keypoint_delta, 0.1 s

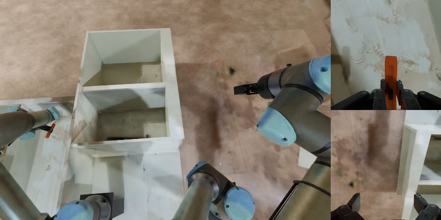R 300 538 336, -5 90 44, -100 -1 -9, 88. L -836 1160 397, 1 100 0, -97 1 24, 20. Camera 1402, -1 90 43, 100 1 0

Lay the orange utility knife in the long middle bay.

L459595431518499496480500505
